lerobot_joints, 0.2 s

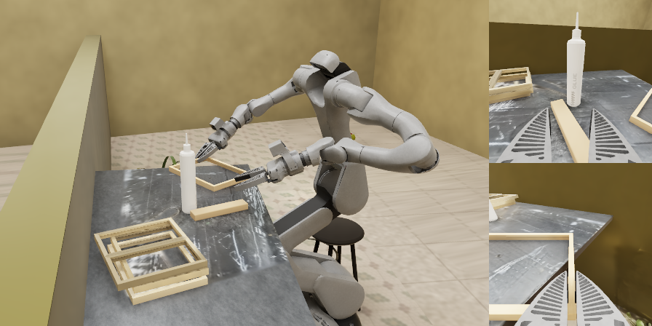R joints -149 -53 50 -110 56 0 29, 396 -454 19, 80 34 -50, 39 -92 0, 13. L joints 126 72 -6 -163 -54 11 47, 391 107 116, 88 -30 -36, -31 -95 1, 74. Camera 914 1629 780, -32 -88 -34, -94 34 0
{"right_j1.pos": -149.0, "right_j2.pos": -53.5, "right_j3.pos": 50.4, "right_j4.pos": -110.0, "right_j5.pos": 56.1, "right_j6.pos": 0.1, "right_j7.pos": 29.1, "right_grip.pos": 11, "left_j1.pos": 126.4, "left_j2.pos": 71.6, "left_j3.pos": -6.2, "left_j4.pos": -163.5, "left_j5.pos": -53.5, "left_j6.pos": 11.4, "left_j7.pos": 46.9, "left_grip.pos": 61}

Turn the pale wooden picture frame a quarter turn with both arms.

{"right_j1.pos": -149.0, "right_j2.pos": -53.5, "right_j3.pos": 50.3, "right_j4.pos": -110.0, "right_j5.pos": 56.1, "right_j6.pos": 0.1, "right_j7.pos": 29.1, "right_grip.pos": 4, "left_j1.pos": 119.2, "left_j2.pos": 70.7, "left_j3.pos": -1.6, "left_j4.pos": -164.0, "left_j5.pos": -54.8, "left_j6.pos": 15.0, "left_j7.pos": 46.8, "left_grip.pos": 58}
